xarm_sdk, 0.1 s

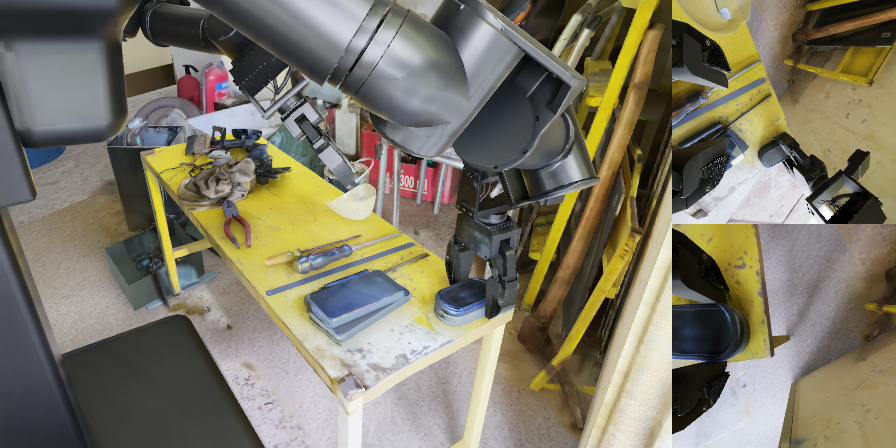R 456 -249 8, 1 0 -100, -13 -99 0, 62. L 379 -13 151, 40 -55 -74, -54 -79 30, 59. Camera -86 -667 535, 47 72 -51, 84 -55 0
right.set_servo_cartesian([455.7, -249.5, 7.7, 180.0, -0.4, -7.5])
right.set_gripper_position(638)
left.set_servo_cartesian([378.7, -12.5, 150.7, 157.9, -37.5, -20.3])
left.set_gripper_position(610)

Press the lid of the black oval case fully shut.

right.set_servo_cartesian([450.8, -256.5, 6.7, 179.6, -0.1, -4.3])
right.set_gripper_position(585)
left.set_gripper_position(615)
